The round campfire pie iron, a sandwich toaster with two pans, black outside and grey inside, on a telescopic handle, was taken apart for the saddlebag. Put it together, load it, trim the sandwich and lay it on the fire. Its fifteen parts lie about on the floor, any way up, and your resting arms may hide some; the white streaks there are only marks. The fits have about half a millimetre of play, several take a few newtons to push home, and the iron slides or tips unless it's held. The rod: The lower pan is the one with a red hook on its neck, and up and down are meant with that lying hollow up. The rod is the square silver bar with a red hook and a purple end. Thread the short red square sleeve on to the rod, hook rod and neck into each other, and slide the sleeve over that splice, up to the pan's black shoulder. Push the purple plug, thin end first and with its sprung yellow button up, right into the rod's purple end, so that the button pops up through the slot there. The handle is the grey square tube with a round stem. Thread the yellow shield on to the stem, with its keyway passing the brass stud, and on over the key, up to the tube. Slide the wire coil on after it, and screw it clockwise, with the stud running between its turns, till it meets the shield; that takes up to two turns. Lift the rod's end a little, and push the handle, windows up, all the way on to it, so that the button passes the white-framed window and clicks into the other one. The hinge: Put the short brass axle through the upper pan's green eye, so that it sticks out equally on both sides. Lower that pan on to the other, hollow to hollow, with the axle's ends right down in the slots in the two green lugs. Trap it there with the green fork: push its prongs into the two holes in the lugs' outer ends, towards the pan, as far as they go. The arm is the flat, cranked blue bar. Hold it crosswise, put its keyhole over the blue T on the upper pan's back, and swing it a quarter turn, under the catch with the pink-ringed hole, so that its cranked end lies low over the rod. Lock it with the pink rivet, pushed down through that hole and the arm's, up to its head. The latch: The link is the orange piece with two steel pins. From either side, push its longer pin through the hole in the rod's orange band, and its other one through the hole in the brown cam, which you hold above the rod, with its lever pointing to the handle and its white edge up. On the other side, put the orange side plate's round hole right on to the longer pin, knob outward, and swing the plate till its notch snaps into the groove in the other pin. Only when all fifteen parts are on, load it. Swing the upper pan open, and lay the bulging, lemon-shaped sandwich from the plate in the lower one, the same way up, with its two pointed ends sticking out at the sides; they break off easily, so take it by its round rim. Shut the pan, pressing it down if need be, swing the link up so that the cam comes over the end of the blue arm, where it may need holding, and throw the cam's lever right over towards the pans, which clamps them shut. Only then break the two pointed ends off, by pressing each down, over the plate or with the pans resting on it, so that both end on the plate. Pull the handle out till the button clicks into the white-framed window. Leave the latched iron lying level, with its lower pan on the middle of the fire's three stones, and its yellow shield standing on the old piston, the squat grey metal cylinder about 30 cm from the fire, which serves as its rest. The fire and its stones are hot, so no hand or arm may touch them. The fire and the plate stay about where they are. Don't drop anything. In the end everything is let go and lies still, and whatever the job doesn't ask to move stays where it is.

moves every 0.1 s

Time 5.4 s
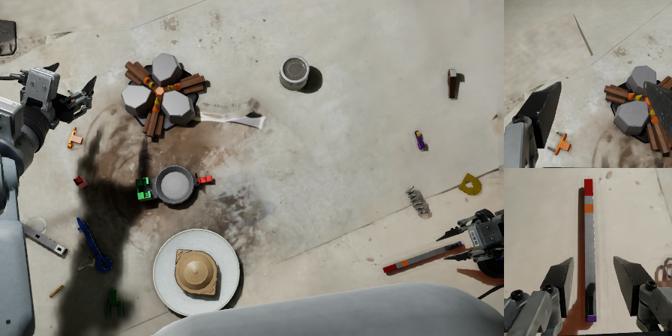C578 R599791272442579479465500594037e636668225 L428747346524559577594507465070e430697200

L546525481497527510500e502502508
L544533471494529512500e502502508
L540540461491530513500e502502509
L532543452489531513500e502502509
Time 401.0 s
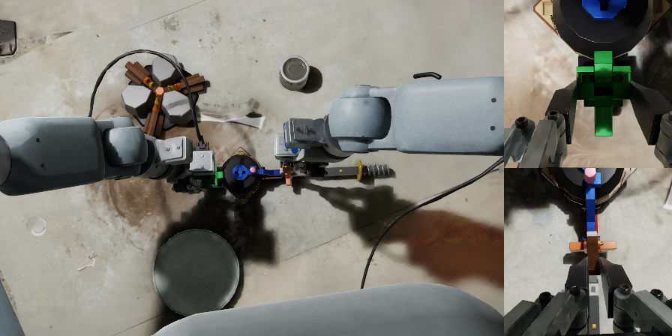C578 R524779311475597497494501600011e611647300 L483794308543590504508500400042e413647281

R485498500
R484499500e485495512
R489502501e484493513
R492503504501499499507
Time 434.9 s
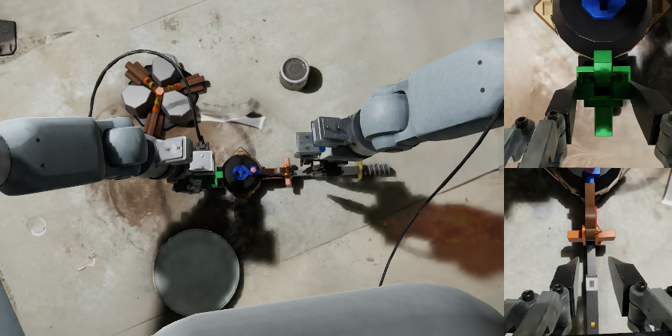C578 R529780311465594496493501600027e596628313 L483794308543590504508500400042e413647281

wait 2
R508500501500500500507 L500500500500500500521
R516500502500500499507 L500500500500500500521
R523503502500501498505 L500500500500500500518
R524505502500501498500 L500500500500500500505
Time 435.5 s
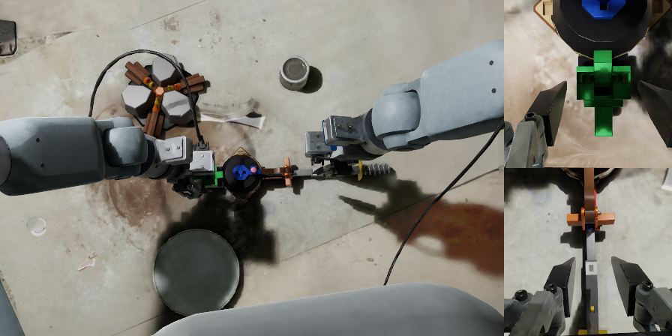C578 R536780312466594496493502600033e598627312 L483794308543590504508500400061e413647281

R525511500501501495500
R522513500501501494500
R517513497500500495500
R510508499500500497500
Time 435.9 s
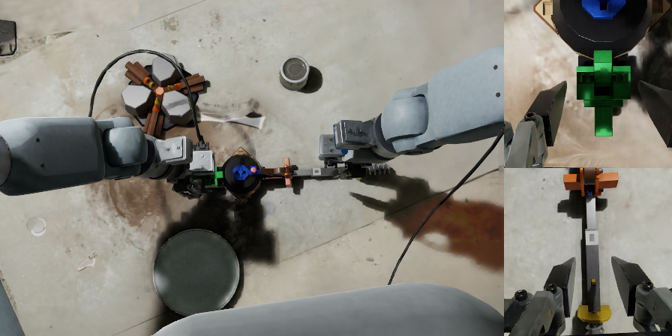C578 R543785312472596497494501600033e599628312 L483794308543590504508500400061e413647281

R505509500 L500498500500500505500
R503511501 L499497500500500510500
R502512500500500499500 L505494500499501509500
R501510500 L504495499499501507500
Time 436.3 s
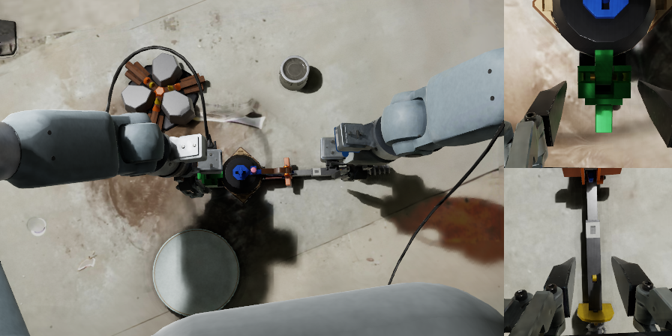C578 R545788312473596497494501600033e598631312 L483794308533594503508500400061e416645284

R500506500 L501497499500500504500
R499502501 L501496499500500509500
R498500502 L500495499499500517500
R498500501 L508491500499501518500
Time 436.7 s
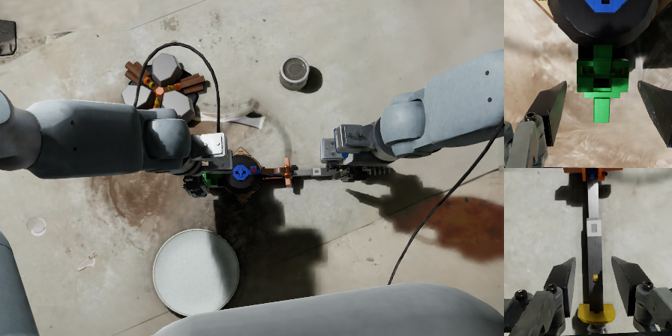C578 R545789312474596497494501600033e597632312 L482792308513599501509500400061e422643288

L506491500500501517500
L503494501500501510500
L503497501e511494506
L498500501e505495503
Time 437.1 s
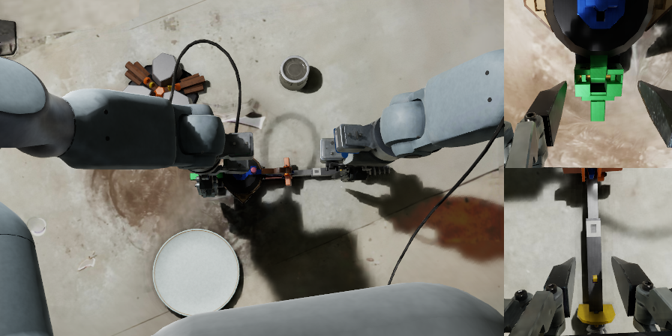C578 R545789312473596497494501600033e597632312 L483790307502600500508500400061e430642293

L498500502
hold
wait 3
R501508501 L500503501
R501513501 L500505501
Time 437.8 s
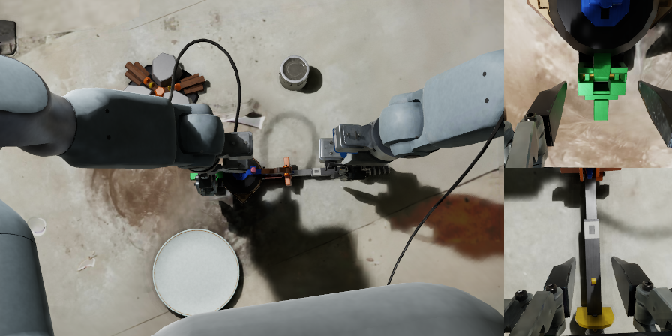C578 R545790312473596498494501600033e597633312 L483791308502600500508500400061e431642293

R501513500500499501500 L500506500
R499510501 L500506500
R499509501 L499506500500500501500e511500503
R498507500 L499506500e512500504
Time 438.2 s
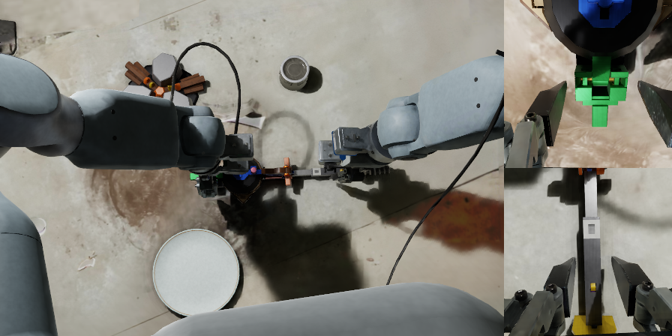C578 R544795312473596498493501600033e595637311 L483793307501600500508500400061e433643293

R498507499 L499503502
R498507499 L498501502
R498507500
R499504500
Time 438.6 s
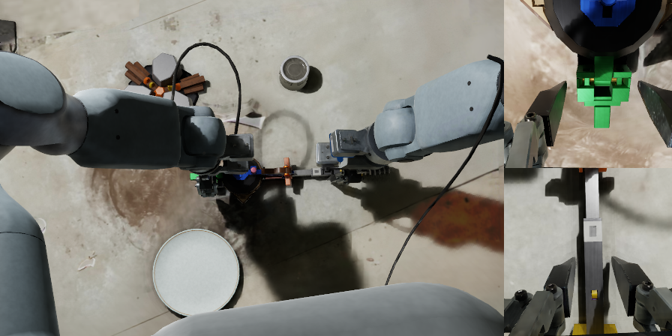C578 R544798312473596497493501600033e594639311 L483794308501600500508500400061e434643294

R499501500500500500467 L500500500500500500460
R499500500500500500467 L500500500500500500460
R500500500500500500478 L500500500500500500460
R500500500500500500486 L500500500500500500460
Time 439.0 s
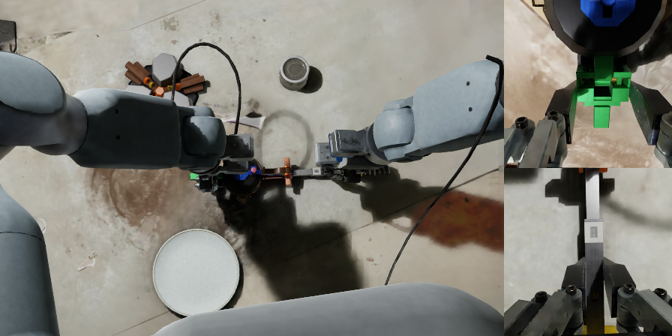C578 R544798312473596497493501600015e594640311 L483794308501600500508500400042e434643294

R500500500500500500486 L500500500500500500460
R500500500500500500486 L500500500500500500460
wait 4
R500491500 L500491500
R500482500 L500482500
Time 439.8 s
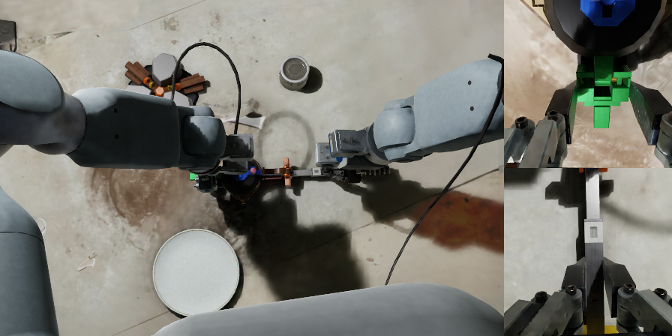C578 R544797312473596497493501600015e594639311 L482793307500600500508500400042e434642294

R500476500 L501477500
R499475498 L500476499
R494480487500500499490 L495482487e493479503
R489485478 L490487478500500499490e492482501
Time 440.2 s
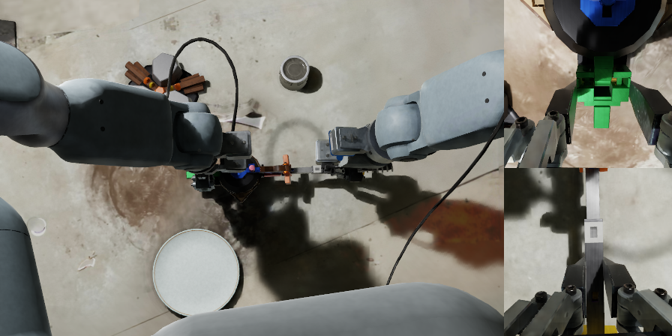C578 R542788310474596499494500600015e597632312 L481784305501600501508501400042e430634294

R486492467499499499490 L487495469
R485496466 L486499467499500498490
R485498465499500499490 L486502465
R485499464 L486502464499500498490e493496498
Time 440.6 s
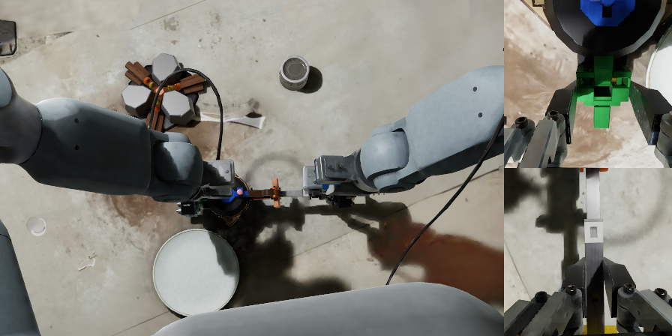C578 R537787297475597499494500600015e596633312 L476784293503600501509501400042e424633292

R485499464499500499490 L486502464e497494500
R484498464499499499490 L484501466
R484498465499499499490e498515497 L485501466500501499490
R484498464e498517496 L486502465
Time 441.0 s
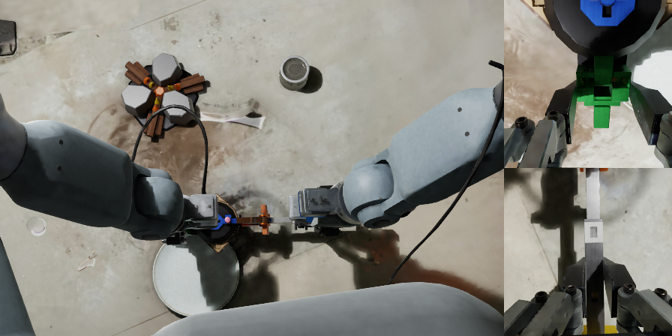C578 R533786286477597499494500600015e594637312 L471785282504600502507502400042e421632291

R484498464499500499490 L486502464499500498490e494501497
R485498466 L487502466e498500499
R489498478 L490500478
R492499481499500499490 L493500482
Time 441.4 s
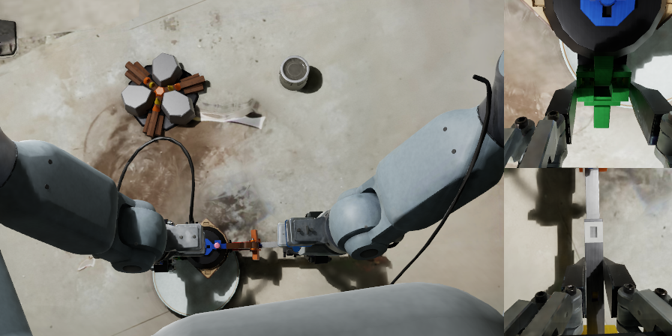C578 R528786273479598499494500600015e591644311 L466786269506600502507501400042e419633289

R491499483 L493501483
R491498480 L492501479499500499490
R493498484e487504503 L495500483
R495498491e486500505 L497500490e503499502
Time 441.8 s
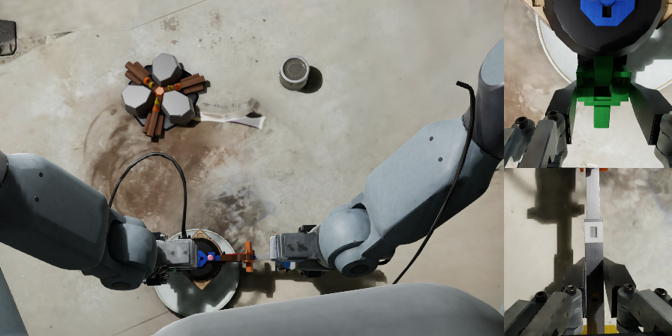C578 R525786267480598498494501600015e588647311 L464786263507600502508501400042e417634288

R497499493 L498500492e504499503
R496499493 L498500493
R495498491 L497500491
R496498491 L497500490
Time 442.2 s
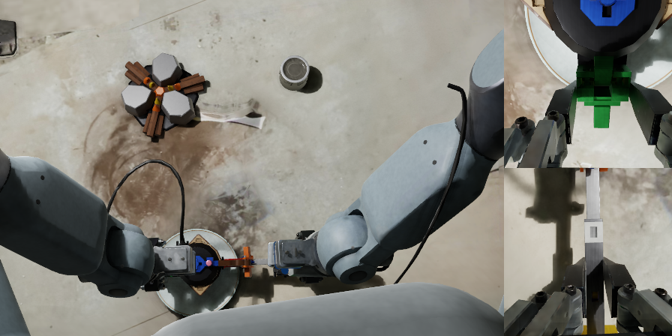C578 R525786265480598499494500600015e585648311 L463786261507600502507501400042e418634288

R495498492e489502502 L497500491499500499490
R495498491500500499490e488502503 L496500490
R496498494 L498500493
R498499496 L500499495
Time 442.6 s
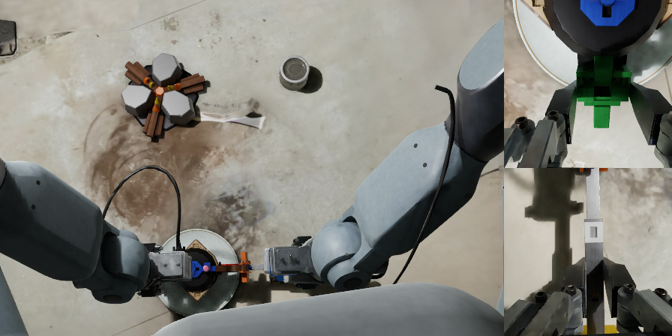C578 R524786263481598499495500600015e583648311 L462787259508600501507501400042e417635288

R499499499 L500499498
L500499498
L501499498
L501499498
L501499498
L501499498
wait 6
R500504500 L500505500
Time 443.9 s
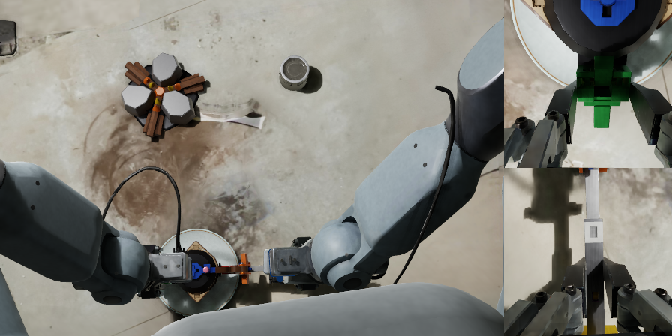C578 R523786262481598499494500600015e583649311 L462787258508600501507500400042e417635288

R500508499 L501509499
R500508499 L501508499
R501507500 L500508500
R501507500 L500508501
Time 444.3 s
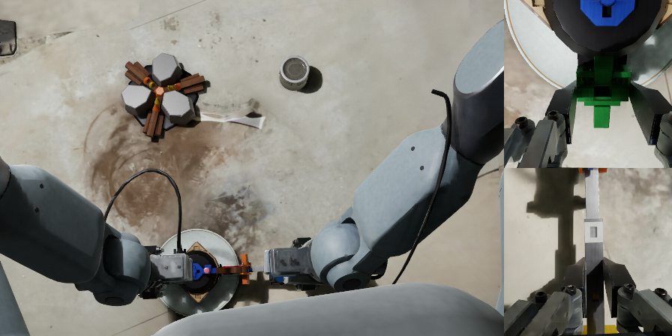C578 R524788262481598499494500600015e582650311 L462789258508600501508500400042e417637287

R500505500 L500506500
R500505499 L500506500
R500506500 L500507500
R500507500 L500507500
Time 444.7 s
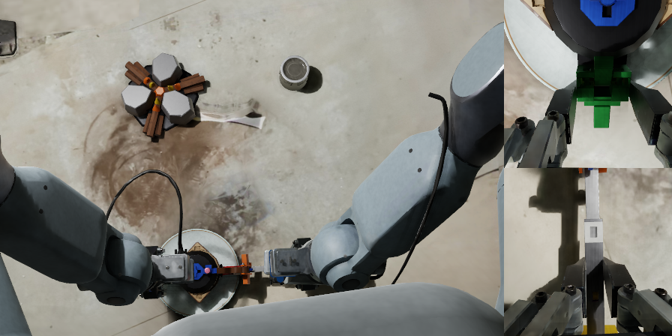C578 R524790262481598499494500600015e582651310 L462791258508600501508500400042e418639287

R500507500 L500507500
R500504500 L500505500500500499524
L500503500500500499524
L499501500500500500521
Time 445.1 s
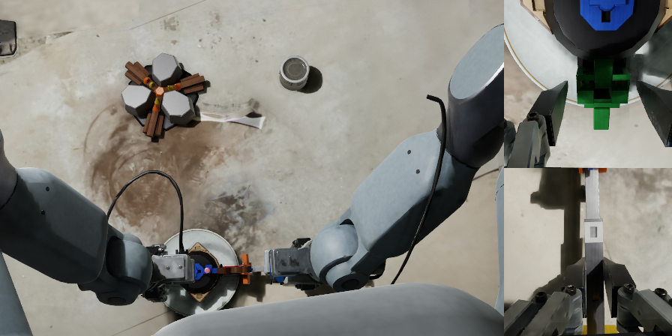C578 R524792262481598499494500600015e581652310 L463793258509600501507500400062e418640287

L497501500500500501506
L497501500
L498501500
L498501500
L498501500
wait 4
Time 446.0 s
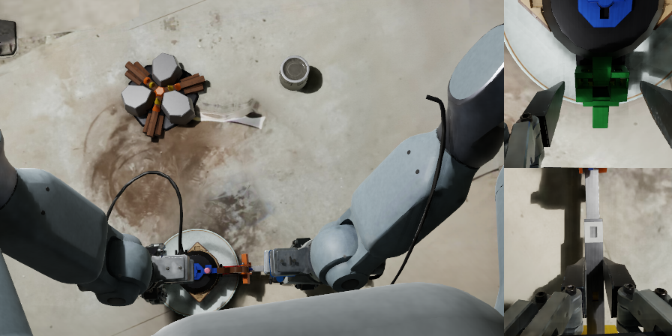C578 R524792262481598499494500600015e581652310 L463793258508600501507500400065e418640287

L500491501500500500536
L501480501500500499536
L512482501500500498525
L521489500500500497507
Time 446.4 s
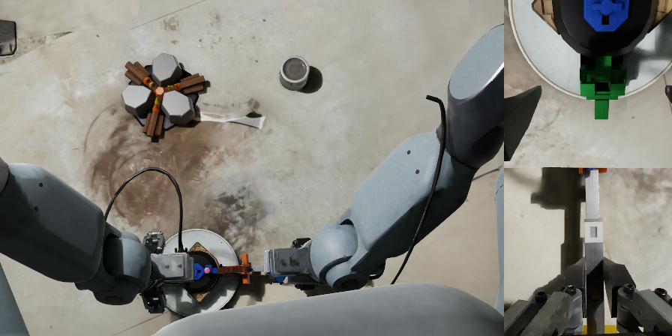C578 R524792262481598499494500600015e581652310 L463788258509600501508500400100e417636287

L526494500500500496500
L522498500500500496500
L518499499
L512499500
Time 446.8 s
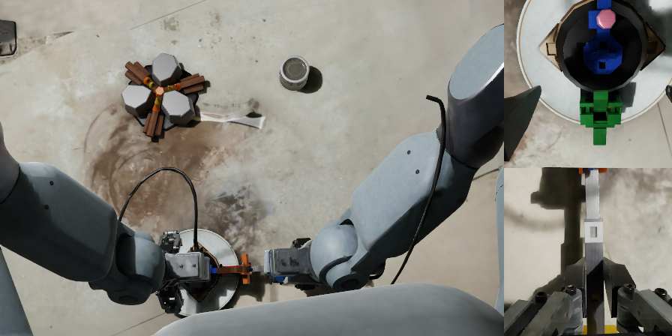C578 R524792262481598499494500600015e581652310 L472787259513599501508500400101e419638288

L510500501500500498500
L509500500
L510500501
L510500501500501498500
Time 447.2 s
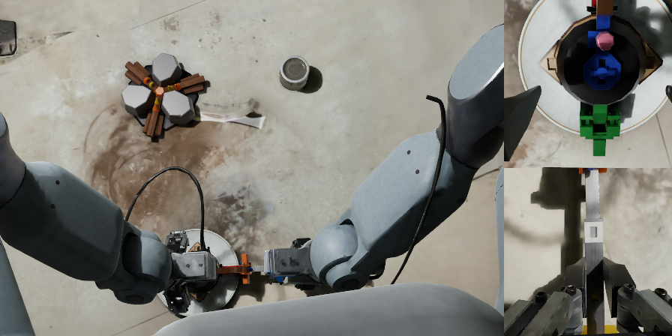C578 R524792262481598499494500600015e581652310 L476787259515599501507500400101e420639289

L509500502
L508500501
L507500501
L503500501
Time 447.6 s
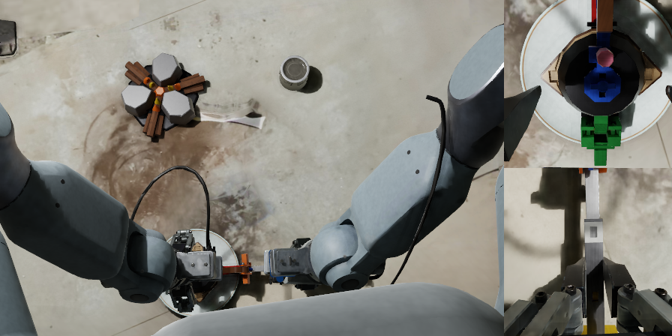C578 R524792262481598499494500600015e581652310 L478787259516599501507500400101e421640289

hold
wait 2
L502505500506499499500
L503510499511498499500
L501511491508498500500
